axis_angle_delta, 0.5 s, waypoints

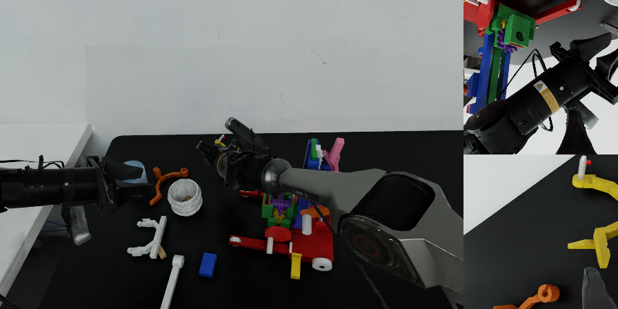R 502 75 100, 71 25 -66, -26 -77 -57, 29. L 349 214 217, 42 -77 -48, 85 51 -9, 44. Camera 20 25 635, 68 3 -73, -1 -100 -4

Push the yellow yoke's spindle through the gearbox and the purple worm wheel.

right position: 3.6 1.7 -3.9; rotation: 0.02 0.65 0.76 0.7; gripper: 2.8
left gripper: 4.4
